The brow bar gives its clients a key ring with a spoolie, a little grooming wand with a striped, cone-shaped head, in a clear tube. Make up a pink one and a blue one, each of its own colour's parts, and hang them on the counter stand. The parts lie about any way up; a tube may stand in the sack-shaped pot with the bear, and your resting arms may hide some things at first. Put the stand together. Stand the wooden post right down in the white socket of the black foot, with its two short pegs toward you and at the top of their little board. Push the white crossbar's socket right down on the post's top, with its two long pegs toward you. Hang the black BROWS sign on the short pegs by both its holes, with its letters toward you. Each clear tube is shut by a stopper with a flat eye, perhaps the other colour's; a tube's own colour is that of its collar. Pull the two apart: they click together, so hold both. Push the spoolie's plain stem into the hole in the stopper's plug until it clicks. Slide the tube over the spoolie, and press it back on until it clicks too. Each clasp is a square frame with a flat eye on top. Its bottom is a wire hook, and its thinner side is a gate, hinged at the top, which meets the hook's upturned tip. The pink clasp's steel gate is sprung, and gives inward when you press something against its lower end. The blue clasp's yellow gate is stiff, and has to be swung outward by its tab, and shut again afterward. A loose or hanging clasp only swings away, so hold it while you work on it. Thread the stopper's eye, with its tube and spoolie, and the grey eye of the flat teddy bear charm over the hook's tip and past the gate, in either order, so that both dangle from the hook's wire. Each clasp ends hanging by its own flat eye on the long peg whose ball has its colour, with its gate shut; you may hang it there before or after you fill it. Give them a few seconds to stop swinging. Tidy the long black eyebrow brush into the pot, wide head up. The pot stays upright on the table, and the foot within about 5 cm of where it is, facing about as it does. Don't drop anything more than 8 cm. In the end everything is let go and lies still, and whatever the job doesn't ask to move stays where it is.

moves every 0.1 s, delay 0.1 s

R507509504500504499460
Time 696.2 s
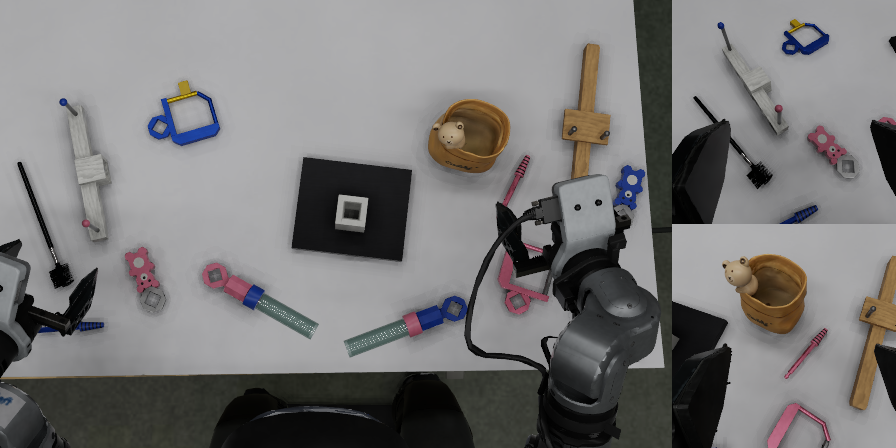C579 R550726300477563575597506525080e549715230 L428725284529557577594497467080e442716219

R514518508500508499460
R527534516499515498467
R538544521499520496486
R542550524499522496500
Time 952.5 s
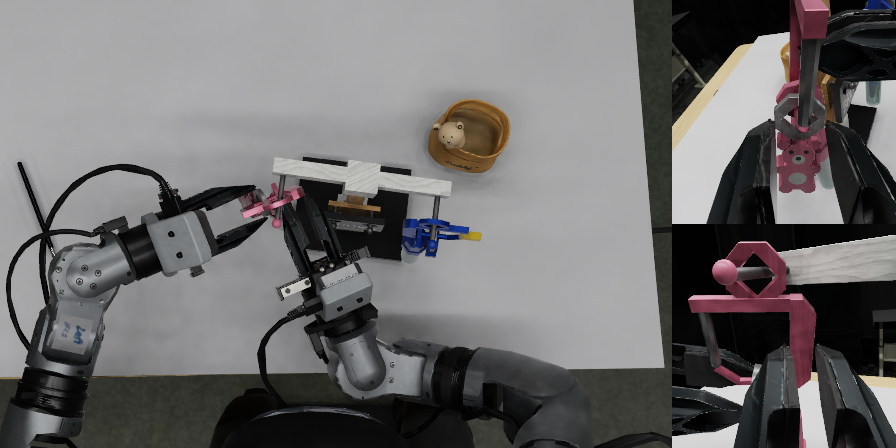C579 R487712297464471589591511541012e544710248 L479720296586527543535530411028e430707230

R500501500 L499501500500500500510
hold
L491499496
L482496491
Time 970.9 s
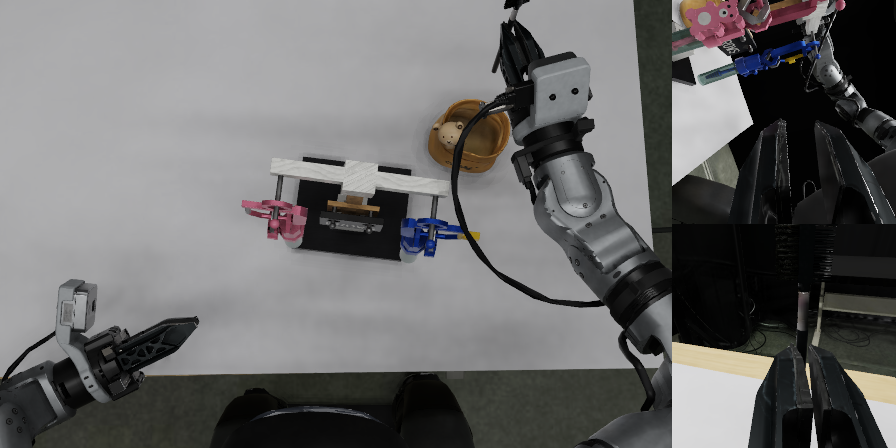C579 R541704335477511597597512522004e571684250 L464719266590493543506404472016e431706209

R530535489487515532496
R525528491490513527496
R522519494493511521496
R513507498497506511496
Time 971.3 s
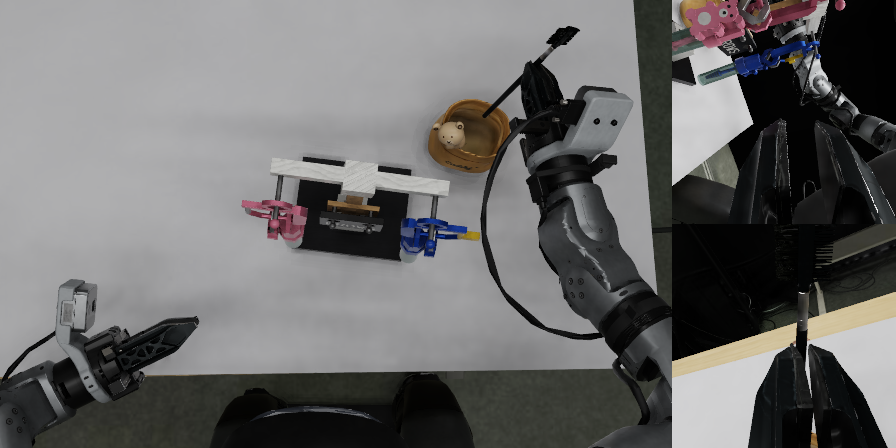C579 R548717330486520597589546503004e571688247 L464719266590493543506404472016e431706209

R509501500500504505496
R505497501e500504496
R504497501
R504497501
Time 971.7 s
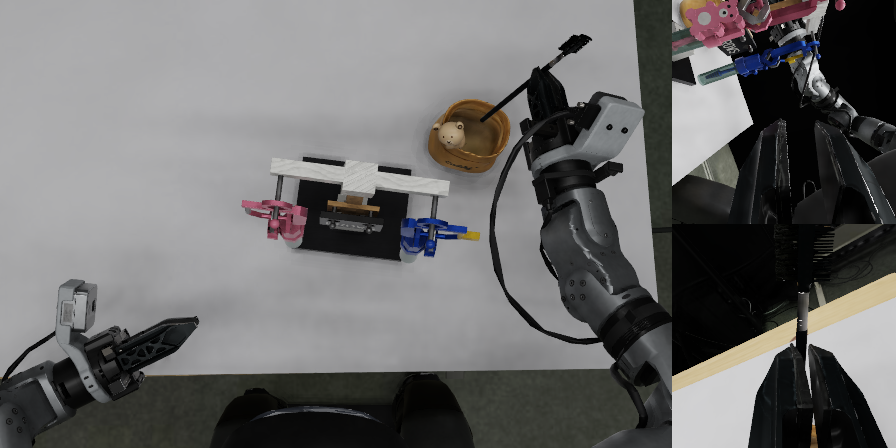C579 R550718330488521597586551500004e571690246 L464719266590493543506404472016e431706209

R504496501
R503498500
R502498500
R502499500
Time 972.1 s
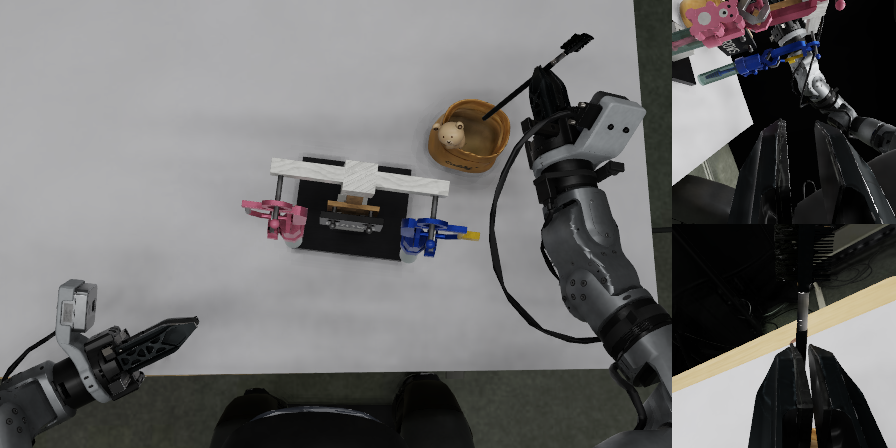C579 R550717330488520597587550500004e571690245 L464719266590493543506404472016e431706209

hold
hold
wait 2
R498510498501501500496
R495520496503502500496
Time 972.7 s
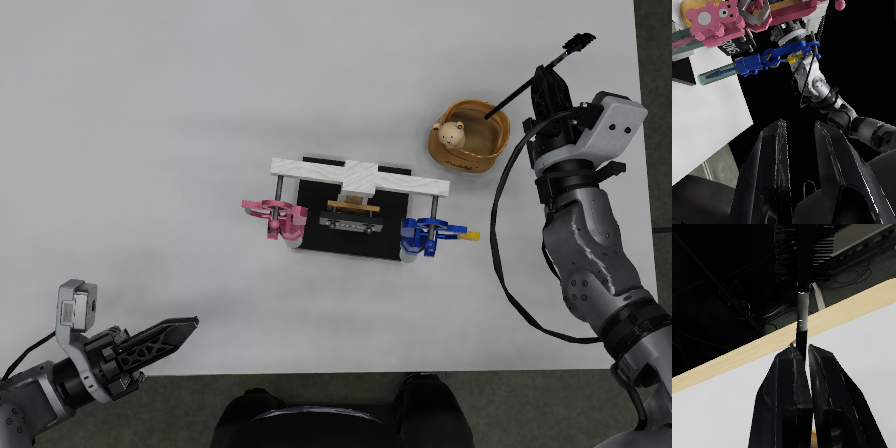C579 R551718330489520597587550500004e570692245 L464719266590493543506404472016e431706209

R492527495503502500496
R490529495
R492527496
R492524496
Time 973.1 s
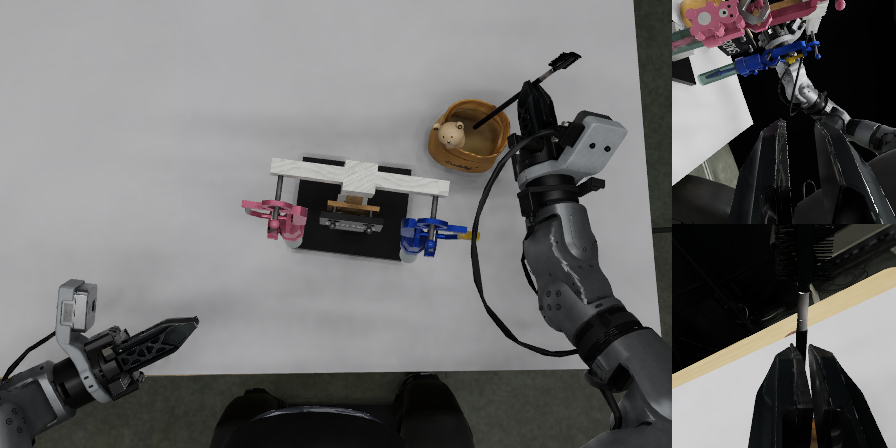C579 R548727329492517598587550499004e566697245 L464719266590493543506404472016e431706209

R493520497
R494513497
R494512497
R493511497
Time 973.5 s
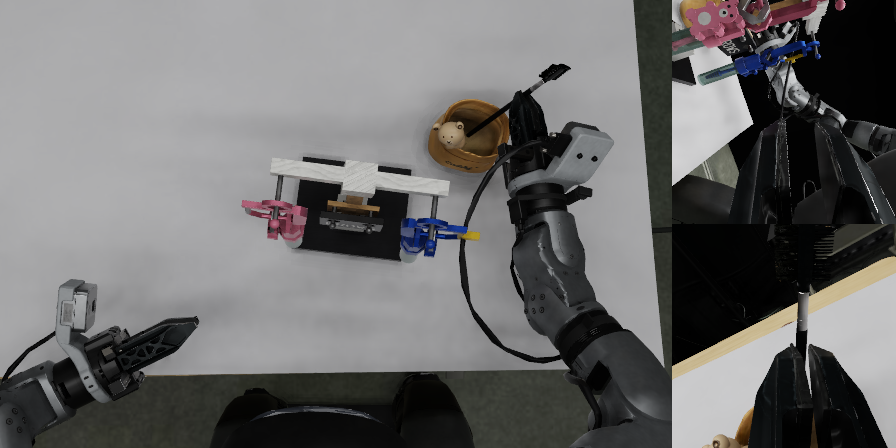C579 R548732328492517598587549499004e563701245 L464719266590493543506404472016e431706209

R492513497
R493512497e492509497
R493511497e492509497
R493510498
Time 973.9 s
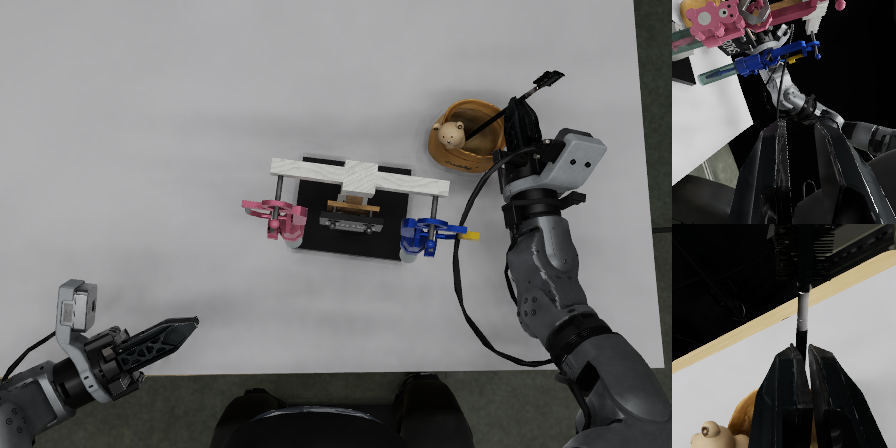C579 R547735327492517598587549498004e561703245 L464719266590493543506404472016e431706209

R494507499
R493506499
R494503499
R494502499
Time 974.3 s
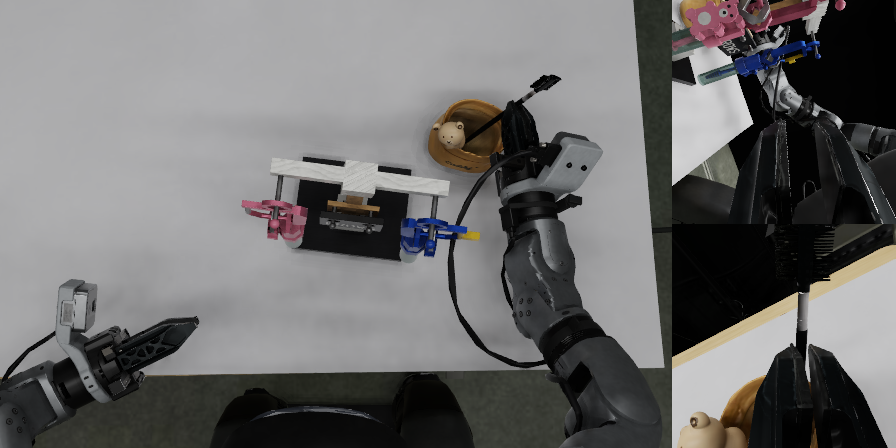C579 R547736327492517598587549498004e559704245 L464719266590493543506404472016e431706209

R493502499
R493502499
R495502499
R496501499
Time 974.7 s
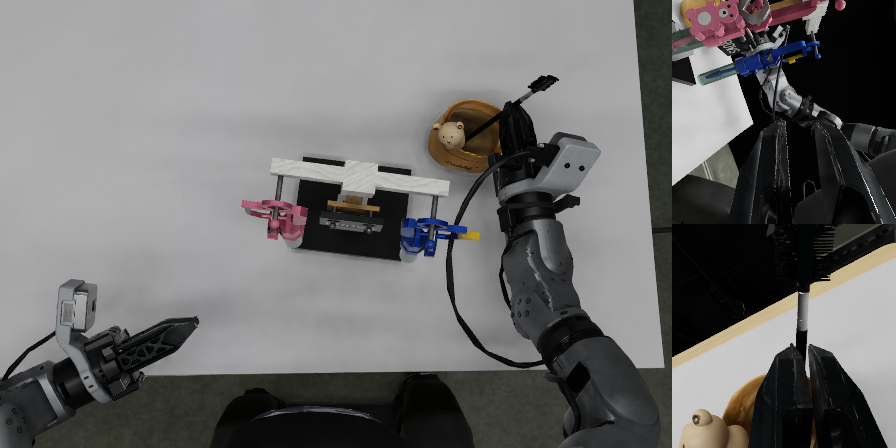C579 R546737327492517598587549499004e559704245 L464719266590493543506404472016e431706209

R497500500
hold
hold
hold
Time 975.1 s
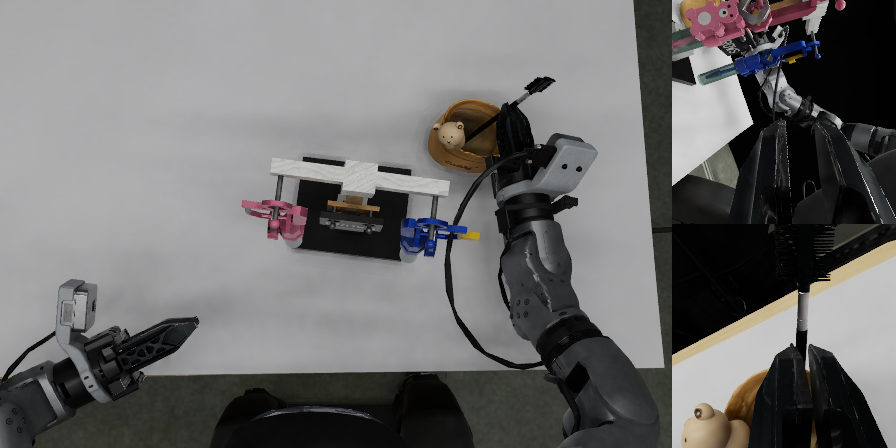C579 R546737327491517598587549499004e559704245 L464719266590493543506404472016e431706209

hold
R500499500500500500530
R501500500500500500530
R501500500500500500522
R502501500500500500505
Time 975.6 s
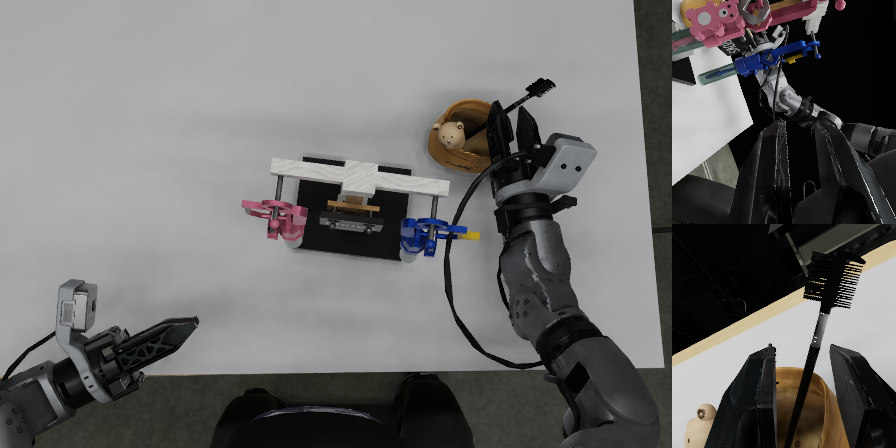C579 R545737327491517598587549500033e560704244 L464719266590493543506404472016e431706209

R503499489
R504497478
R504495469
R502494469
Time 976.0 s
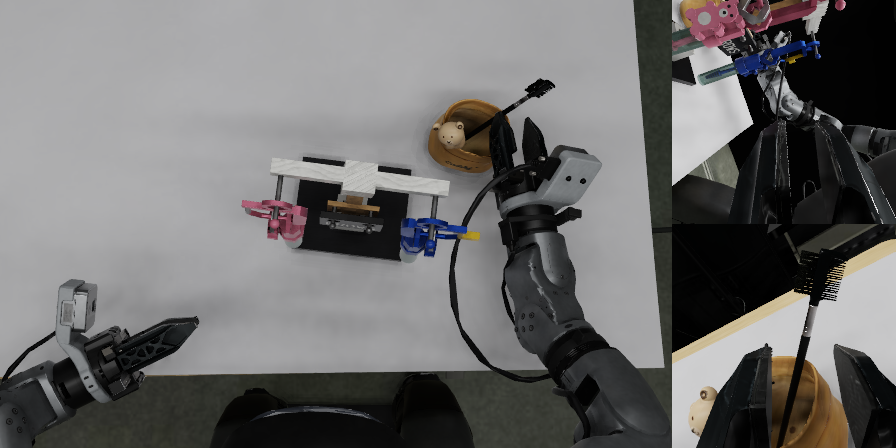C579 R547737321491518598587549499033e563704241 L464719266590493543506404472016e431706209

R508493480501500500527
R514493491501500500527
R528493498500500500516
R540492500
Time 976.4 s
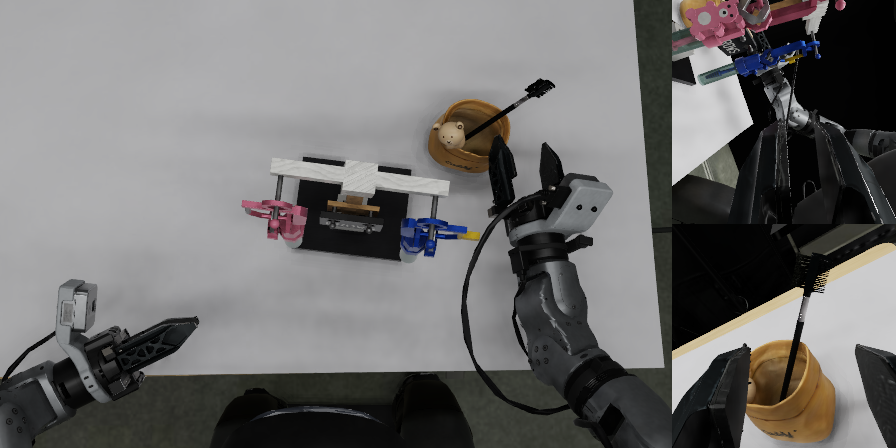C579 R550734316490516598587549501059e567701236 L464719266590493543506404472016e431706209

R539493500
R533496500
R521499499
R514501498
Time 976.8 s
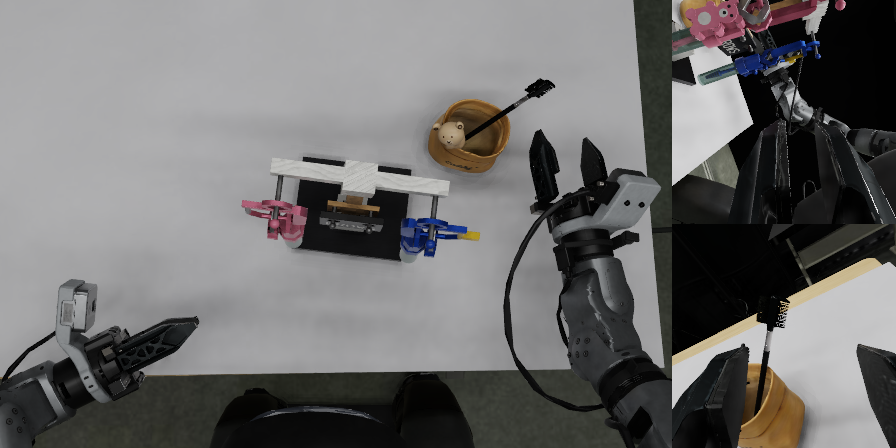C579 R559731317489516598587550502059e571698235 L464719266590493543506404472016e431706209

R509502498
R508502498
R508502498
R508502498
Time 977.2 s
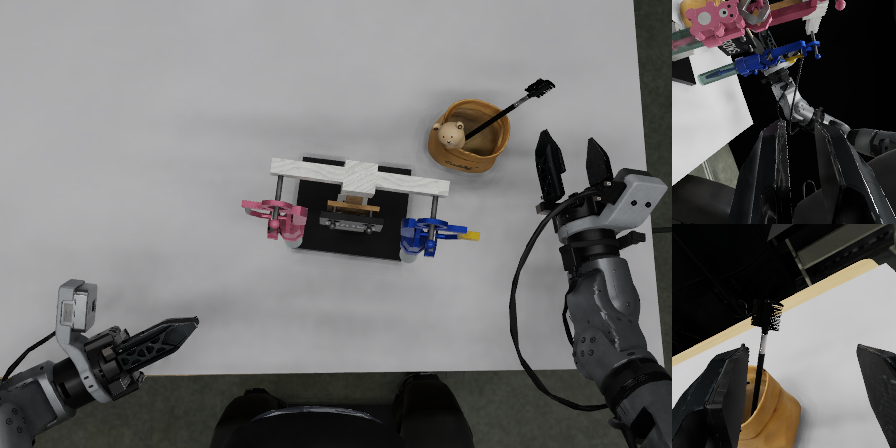C579 R560731317489516598587550501059e571697235 L464719266590493543506404472016e431706209

R506501499
R504501500
R502500500
hold
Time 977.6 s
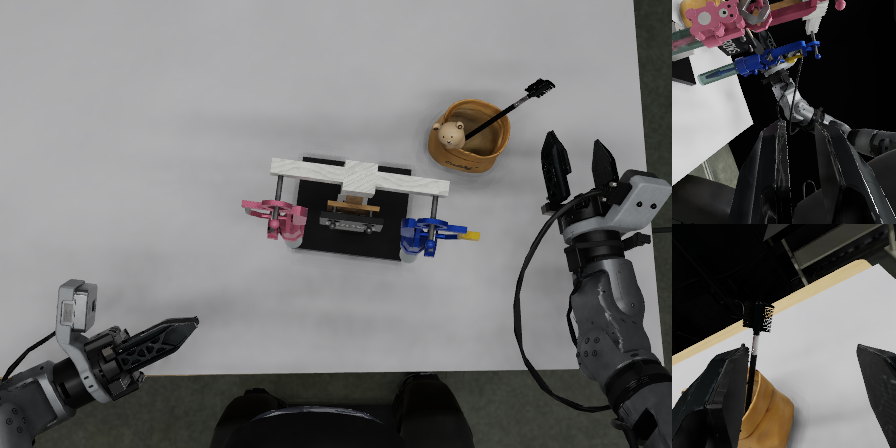C579 R562732317491517598587550500059e571697234 L464719266590493543506404472016e431706209

hold
hold
hold
hold
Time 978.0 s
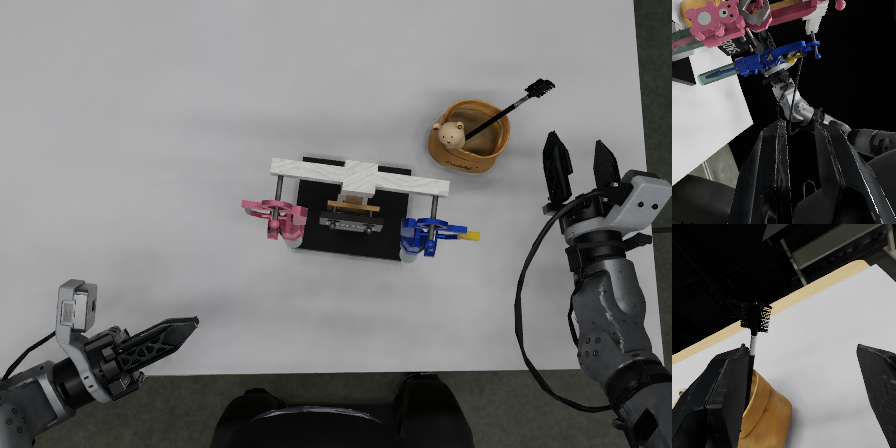C579 R562732316491517598587549500059e571697234 L464719266590493543506404472016e431706209

hold
hold
hold
hold
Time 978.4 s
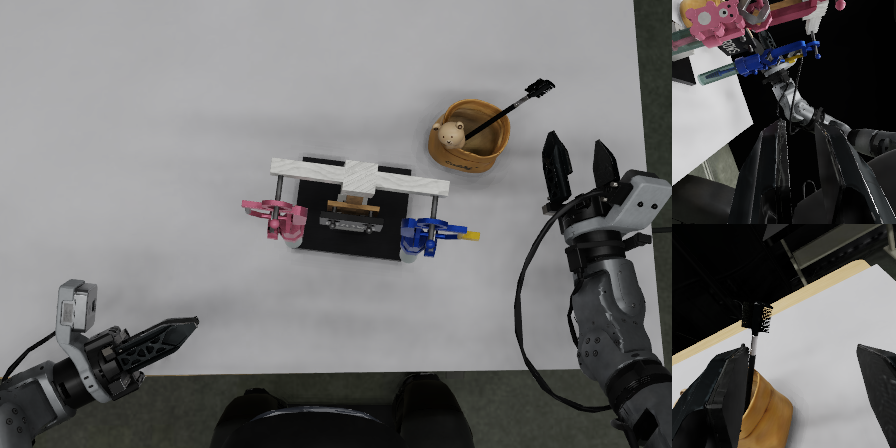C579 R562732316490517598587550500059e571697234 L464719266590493543506404472016e431706209

hold
hold
hold
hold
